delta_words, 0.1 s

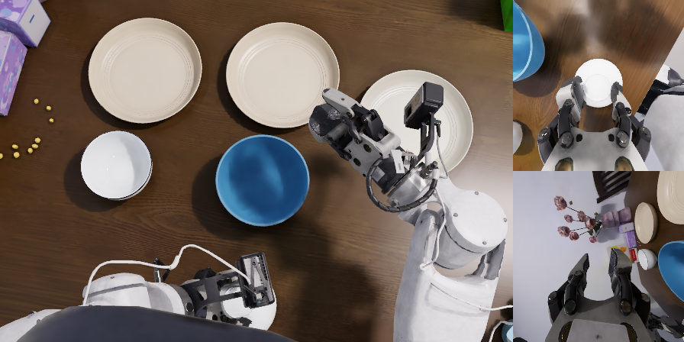R 93 789 298, -67 3 74, -18 96 -21, 36. L -29 946 39, 54 83 13, 25 -1 -97, 47. Camera 1025, 0 97 25, 100 0 0

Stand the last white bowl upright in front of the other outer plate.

R right 0 tipaway 0 open 1 L right 4 up 47 away 6 tipaway 1 tipright 1 close 44
